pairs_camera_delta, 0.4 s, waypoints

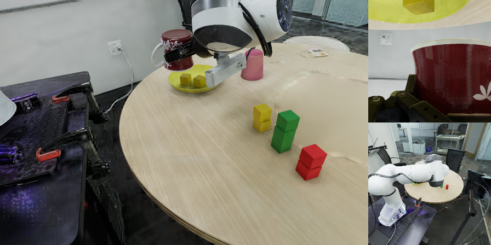R -20 -205 681, -58 -2 81, -73 47 -50, 83. Camera 375, -9 -79 -61

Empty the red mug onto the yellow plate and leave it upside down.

position x=-56 y=+54 z=-39 rotation rx=-2.2 ry=-6.2 rz=-6.3 grip=-40
